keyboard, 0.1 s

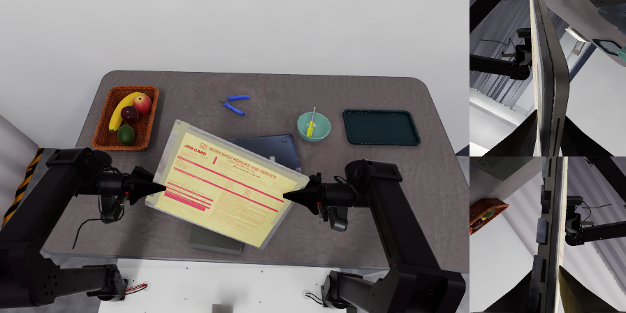R 123 605 238, -98 18 9, -19 -57 -80, 17. L -182 597 256, 99 13 0, -8 58 81, 17. Camera 849, -1 87 49, 100 1 0

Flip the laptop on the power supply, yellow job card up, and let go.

R> f9 k4 j1 x17 L> f8 s1 k4 x17
